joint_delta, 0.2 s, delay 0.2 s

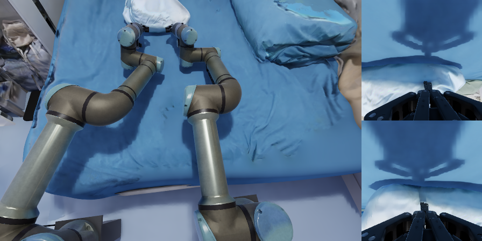R joints 89 -5 24 -173 -79 -5, 1076 -136 55, 88 19 -44, -21 98 0, 0. L joints 67 -6 25 -172 -80 -5, 1059 55 71, 88 -17 -44, 19 98 0, 0. Camera 84 -18 759, 43 -12 -89, -12 -99 7

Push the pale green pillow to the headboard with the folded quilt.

R501516466518500500501 L502515468517498501500
